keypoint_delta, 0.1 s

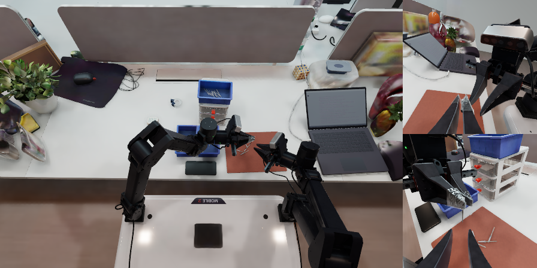R 232 794 384, -78 28 56, 61 12 78, 21. L 202 769 412, 100 2 -1, 0 -22 -98, 2. Camera 937, 0 87 49, 100 0 0

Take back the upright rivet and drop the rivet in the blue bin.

R497503500504496510512487516 L499498499500503506500494498
